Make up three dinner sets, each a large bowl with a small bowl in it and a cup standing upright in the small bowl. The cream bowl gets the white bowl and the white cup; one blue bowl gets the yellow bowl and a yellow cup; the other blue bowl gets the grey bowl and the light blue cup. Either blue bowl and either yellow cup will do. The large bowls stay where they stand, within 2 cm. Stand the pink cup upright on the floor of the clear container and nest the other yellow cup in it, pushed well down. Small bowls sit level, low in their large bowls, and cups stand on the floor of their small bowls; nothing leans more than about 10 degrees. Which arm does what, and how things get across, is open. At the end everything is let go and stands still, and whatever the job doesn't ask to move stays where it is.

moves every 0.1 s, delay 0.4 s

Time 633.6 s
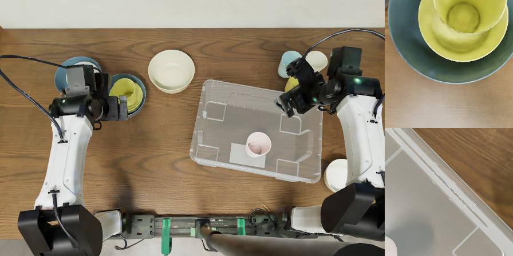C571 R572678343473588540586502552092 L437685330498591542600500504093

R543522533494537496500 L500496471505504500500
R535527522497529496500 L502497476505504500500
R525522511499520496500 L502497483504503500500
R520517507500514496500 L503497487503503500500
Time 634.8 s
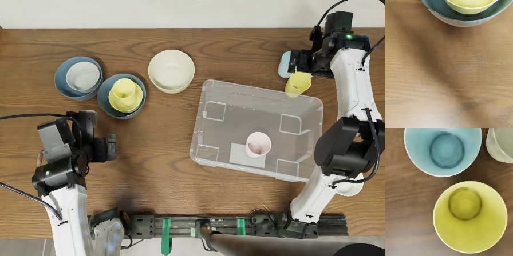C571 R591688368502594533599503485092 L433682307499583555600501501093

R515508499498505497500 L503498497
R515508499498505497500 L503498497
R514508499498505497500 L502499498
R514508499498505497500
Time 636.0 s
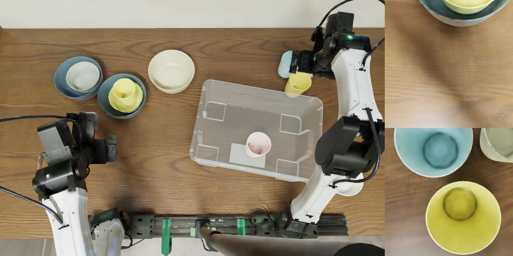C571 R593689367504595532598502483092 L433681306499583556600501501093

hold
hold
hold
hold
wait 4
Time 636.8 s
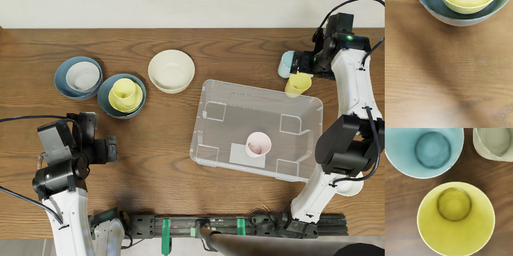C571 R594690367506595532598500481092 L433681306499583556600501500093

R500510499
R500519499
R499533497
R499541497
R499540496
R499535496
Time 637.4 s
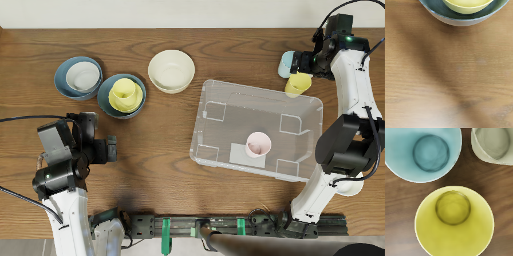C571 R594693368506594532598500481092 L433681306499583556600501500093

R499525497
R499518498
R499509499499500500465
R500504500499500500465
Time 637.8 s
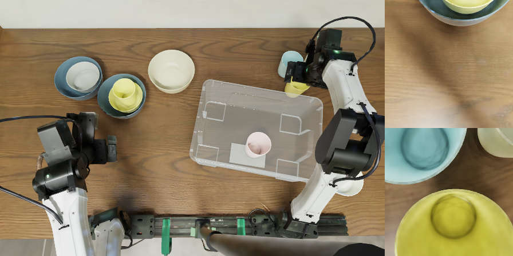C571 R594706368506594533598500481092 L433681306499583556600501500093

R499502500500500500483
R499502500500500500483
R499502499499500500483
R500493499
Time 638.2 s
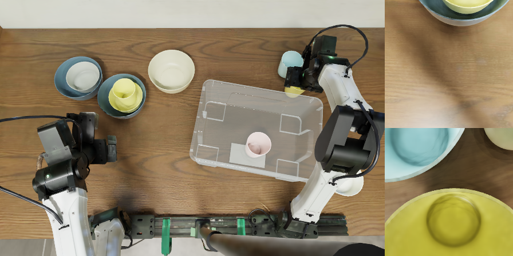C571 R594711367506595532598500480075 L433681306499583556600501500093

R500485499
R500460500
R501437505
R501413512507499498490
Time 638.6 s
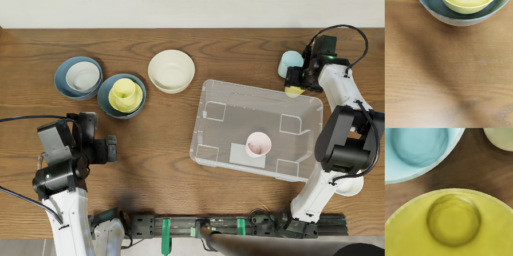C571 R594711367506594532598500480075 L433681306499583556600501500093

R499403512509498498490
R486404502509496498490
R473409495509494499490
R456423480507492499490
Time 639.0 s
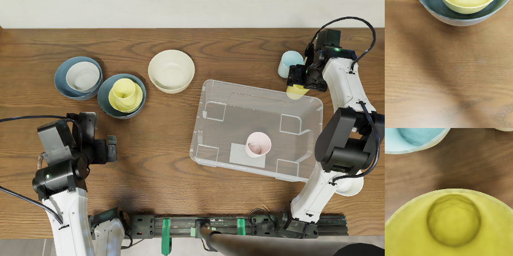C571 R594702364505597524598500480075 L433681306499583556600501500093

R441427474508490499490
R435437462508490499490
R437446454509491500490
R444465439507491500490
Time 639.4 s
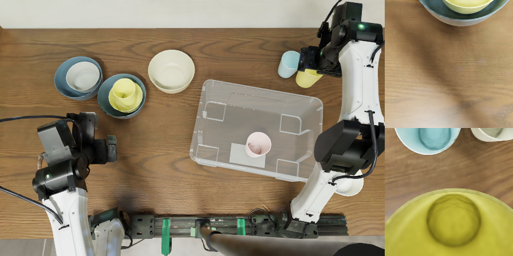C571 R591678362505597525598500482075 L433681306499583556600501500093

R450481431504491500490
R460497428503492500490
R468506427504492500490
R477516432503493501490
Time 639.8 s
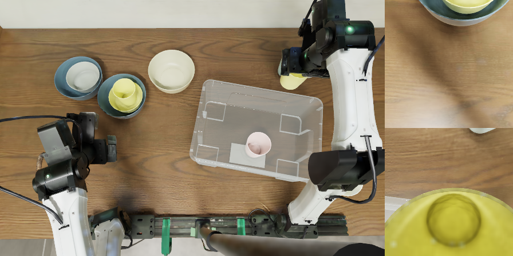C571 R571663349502596529600500494075 L433681306499583556600501500093

R482522438503493501490
R488527455503495500490
R491528468502496500490
R495521483502498500490
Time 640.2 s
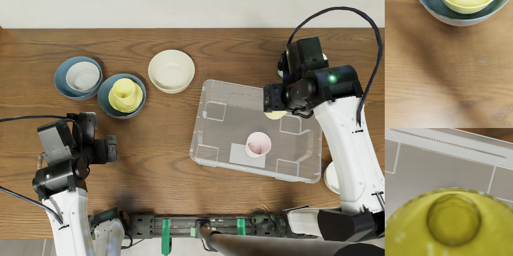C571 R558665325499595530600499504075 L433681306499583556600501500093

R496514490
R497503495503498500490
R497497497503498501490
R497494498503498501490
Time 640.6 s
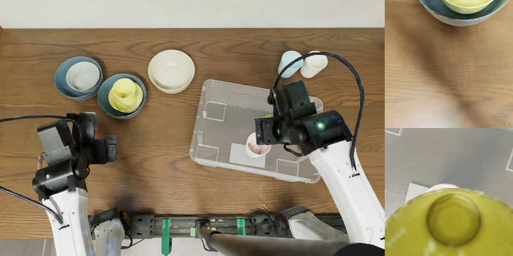C571 R554676311497595531600500510075 L433681306499583556600501500093

R497494498503498501490
R497494498503498501490
R497494498503498501490
R497493498503498501490
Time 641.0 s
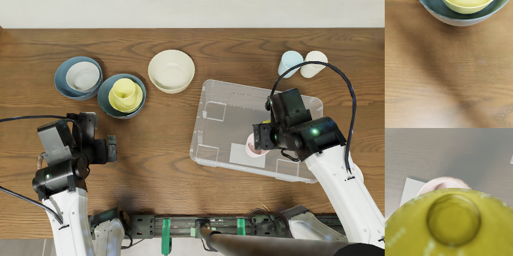C571 R554680310498595530600499510075 L433681306499583556600501500093

R497493498503498501490
R497493498503498501490
R497494498502498501490
R497494498502498501490
R497494498502498501490
R497494498503498501490
R497494498502498501490
R497494498
R497495499
R497495499
R497495499
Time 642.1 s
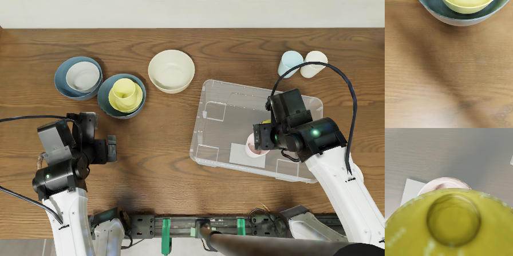C571 R554679310498595531600499510075 L433681306499583556600501500093

R497495499
R497495499
R497495499
R497495499
R497496500
R498497501
R498497501
R498497501
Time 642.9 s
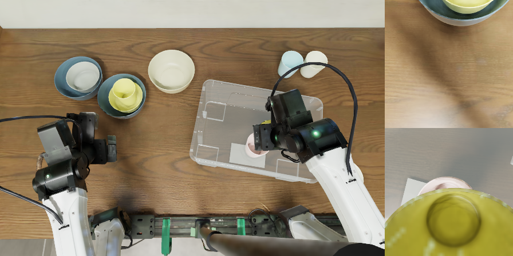C571 R554679309497595531599499510075 L433681306499583556600501500093

R496504501
R493511501
R494530500
R498547497
R501554495
R502553495
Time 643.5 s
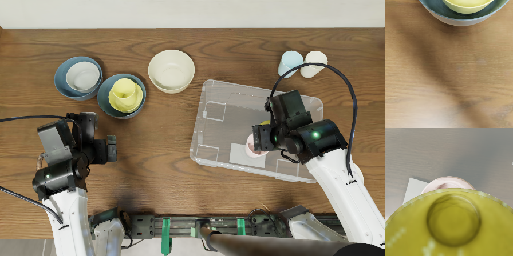C571 R553679309496595532599500511075 L433681306499583556600501500093

R502544495
R503538495
R503529496498501498490
R503523496498501498490
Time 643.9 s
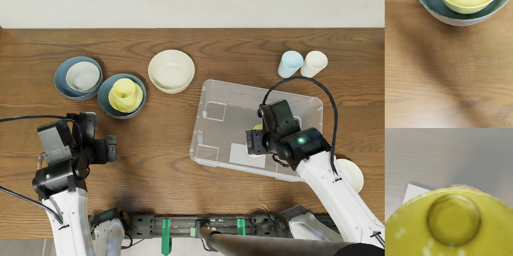C571 R551692310495594534599501512075 L433681306499583556600501500093

R503516496497501498490
R504516493496501498490
R504516492495501498519
R504516492495501498519
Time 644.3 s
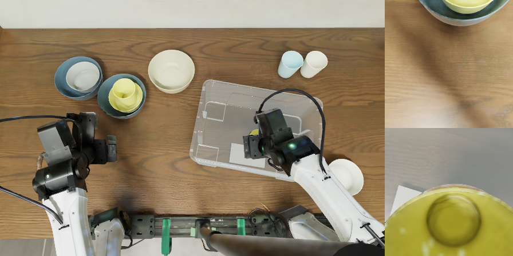C571 R551701310495593535599501512075 L433681306499583556600501500093

R504516491495501498514
R502511495497501499500
R502509496497501499500
R502509496497501499500
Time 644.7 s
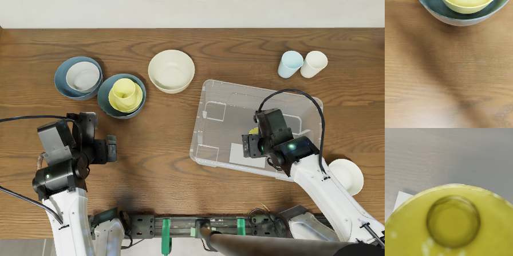C571 R551702311495593536599500512085 L433681306499583556600501500093

R502502497
R501495497
R501475499
R498454506
R504442528507509502500
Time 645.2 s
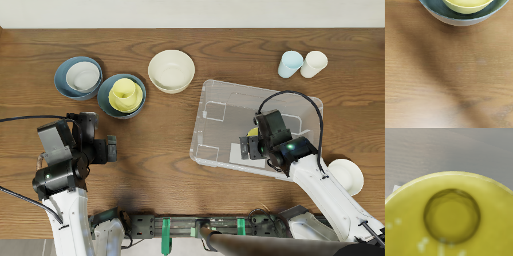C571 R552703310496594534599500512092 L433681306499583556600501500093

R512440544512517502500
R525454562513525500500
R536471571511530498500
R542486576511533497500
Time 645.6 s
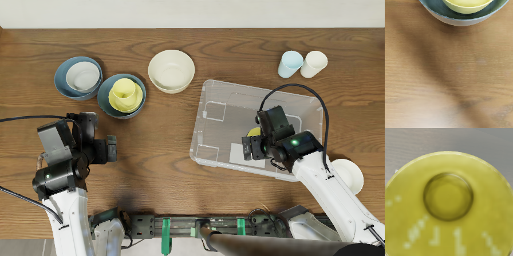C571 R552695308497595530599499512092 L433681306499583556600501500093

R543492578512534496500
R545495578512535495500
R546497578512536494500
R548500578512536493500
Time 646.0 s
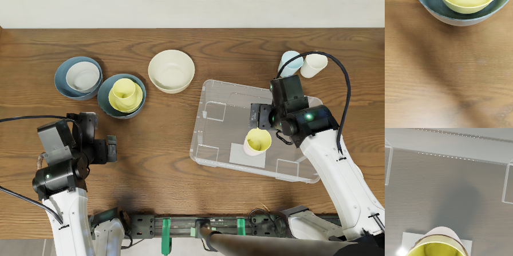C571 R558680328504590543600501490092 L433681306499583556600501500093

R549502578512537492500
R548508573512536491500
R547513567511534490500
R539523546508528491500
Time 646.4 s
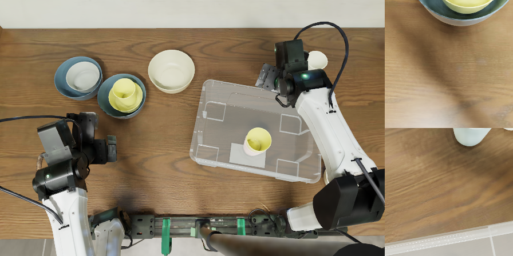C571 R568679355522584549591500459092 L433681306499583556600501500093

R532530529506522492500
R523526513504515495500
R518519507504510496500
R515510503503507497500
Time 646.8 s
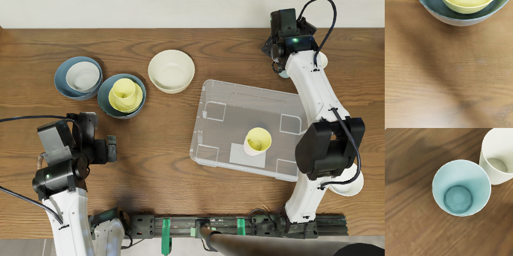C571 R579682379543577548575499433092 L433681306499583556600501500093

R514510499500506497500
R513512496498505498500
R513512497498505498500
R513512497498504498500
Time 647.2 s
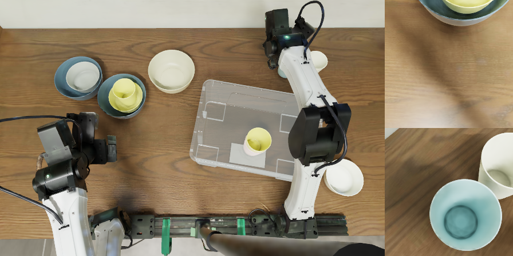C571 R582689385551572546566501425092 L433681306499583556600501500093

R512512497498504498500
R512512497498504498500
R512512497498504498500
R512512497497504498500
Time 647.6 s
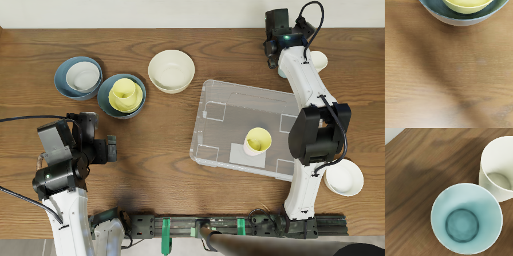C571 R582688385552572546566501424092 L433681306499583556600501500093

R512512497497504498500
R511512497498503498500
R508510498498503498500
R508510498498503498500
R508509498498503498500
R507509498498502498500
R507509498498502499500
